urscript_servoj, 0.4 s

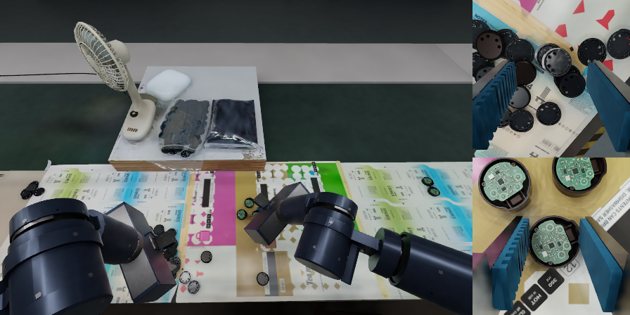R joints 155 -113 4 36 57 -54 -161, 518 30 18, 31 31 -90, 71 -71 0, 29. L joints -114 -90 135 -114 -22 122 -2, 391 249 88, 8 -11 -99, -82 -58 0, 43. Camera 291 95 610, 59 -1 -81, -1 -100 1
servoj([2.7065, -1.9747, 0.0629, 0.6299, 0.9981, -0.9510, -2.8074]) # right
rq_move(174) # right
servoj([-1.9981, -1.5765, 2.3604, -1.9891, -0.3819, 2.1251, -0.0364]) # left
rq_move(136) # left

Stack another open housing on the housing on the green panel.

servoj([2.7415, -1.9051, 0.0953, 0.7894, 0.9750, -1.0361, -2.7432]) # right
rq_move(189) # right
rq_move(137) # left
